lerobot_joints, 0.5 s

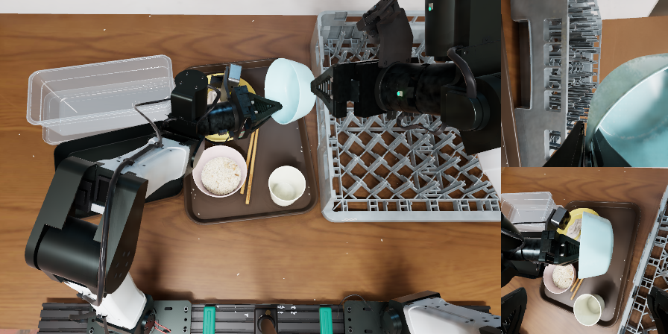R joints 15 84 96 -61 -21 7, 347 -100 332, 50 50 -71, 36 -86 -35, 91. L joints -18 108 53 35 52 -73, 399 -14 161, 32 -92 -22, 4 -22 98, 4. Camera 62 33 786, 32 0 -95, 0 -100 0
{"right_j1.pos": 15.2, "right_j2.pos": 84.4, "right_j3.pos": 95.5, "right_j4.pos": -61.0, "right_j5.pos": -21.3, "right_j6.pos": 7.0, "right_grip.pos": 100, "left_j1.pos": -18.1, "left_j2.pos": 108.3, "left_j3.pos": 53.4, "left_j4.pos": 34.6, "left_j5.pos": 52.2, "left_j6.pos": -72.9, "left_grip.pos": 5}

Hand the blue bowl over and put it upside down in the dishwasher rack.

{"right_j1.pos": 15.6, "right_j2.pos": 85.3, "right_j3.pos": 92.5, "right_j4.pos": -59.3, "right_j5.pos": -20.0, "right_j6.pos": 7.7, "right_grip.pos": 100, "left_j1.pos": -17.9, "left_j2.pos": 110.4, "left_j3.pos": 51.2, "left_j4.pos": 45.9, "left_j5.pos": 52.9, "left_j6.pos": -81.6, "left_grip.pos": 0}
